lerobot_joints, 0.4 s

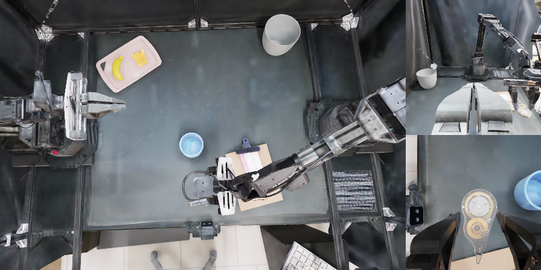R joints 28 12 13 -27 36 46, -179 -3 122, 2 55 -83, 100 -2 1, 46. L joints 4 -63 64 3 -1 -4, 12 192 341, 4 -100 -2, -100 -4 3, 0. Camera -175 12 897, 19 -1 -98, -4 -100 0
{"right_j1.pos": 28.1, "right_j2.pos": 12.3, "right_j3.pos": 13.3, "right_j4.pos": -27.0, "right_j5.pos": 36.5, "right_j6.pos": 45.9, "right_grip.pos": 74, "left_j1.pos": 3.7, "left_j2.pos": -62.7, "left_j3.pos": 64.2, "left_j4.pos": 3.4, "left_j5.pos": -0.6, "left_j6.pos": -4.0, "left_grip.pos": 0}

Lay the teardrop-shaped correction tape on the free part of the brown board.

{"right_j1.pos": 34.6, "right_j2.pos": 7.4, "right_j3.pos": 22.1, "right_j4.pos": -31.5, "right_j5.pos": 34.5, "right_j6.pos": 52.4, "right_grip.pos": 64, "left_j1.pos": 3.7, "left_j2.pos": -62.7, "left_j3.pos": 64.2, "left_j4.pos": 3.4, "left_j5.pos": -0.6, "left_j6.pos": -4.0, "left_grip.pos": 0}
